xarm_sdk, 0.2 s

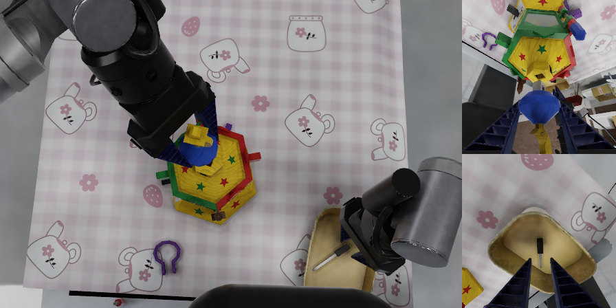R 203 -187 60, -8 9 -99, -82 -58 1, 29. L 330 65 225, -34 -37 -86, 75 -66 -1, 54. Camera 162 15 968, 21 1 -98, 3 -100 0
right.set_servo_cartesian([202.6, -187.2, 60.0, 179.4, 6.6, -54.9])
right.set_gripper_position(239)
left.set_servo_cartesian([330.3, 65.2, 225.4, -179.2, 30.4, 48.8])
left.set_gripper_position(443)

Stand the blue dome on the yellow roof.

right.set_gripper_position(251)
left.set_servo_cartesian([327.4, 59.4, 224.2, -179.7, 30.7, 45.1])
left.set_gripper_position(112)
